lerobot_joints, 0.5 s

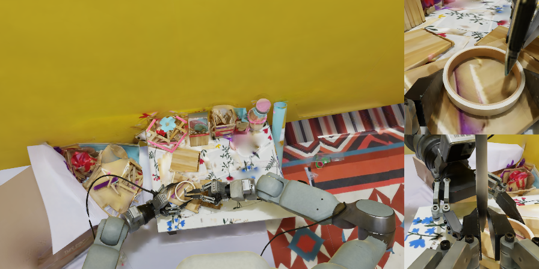R joints -21 48 -60 84 44 25 -31, 358 72 67, 4 97 -23, 100 -3 2, 10. L joints 78 -56 -17 -92 -16 -8 44, 380 82 24, 46 -83 -32, -87 -49 1, 76. Camera 77 25 1377, 36 -2 -93, -7 -100 -1
{"right_j1.pos": -20.7, "right_j2.pos": 47.5, "right_j3.pos": -59.6, "right_j4.pos": 83.6, "right_j5.pos": 44.1, "right_j6.pos": 24.7, "right_j7.pos": -31.4, "right_grip.pos": 10, "left_j1.pos": 78.2, "left_j2.pos": -55.6, "left_j3.pos": -16.9, "left_j4.pos": -92.4, "left_j5.pos": -15.6, "left_j6.pos": -7.7, "left_j7.pos": 43.8, "left_grip.pos": 75}

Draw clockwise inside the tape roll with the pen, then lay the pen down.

{"right_j1.pos": -22.2, "right_j2.pos": 48.1, "right_j3.pos": -60.0, "right_j4.pos": 80.9, "right_j5.pos": 43.4, "right_j6.pos": 27.4, "right_j7.pos": -31.8, "right_grip.pos": 0, "left_j1.pos": 78.2, "left_j2.pos": -55.6, "left_j3.pos": -16.9, "left_j4.pos": -92.4, "left_j5.pos": -15.6, "left_j6.pos": -7.7, "left_j7.pos": 43.8, "left_grip.pos": 67}
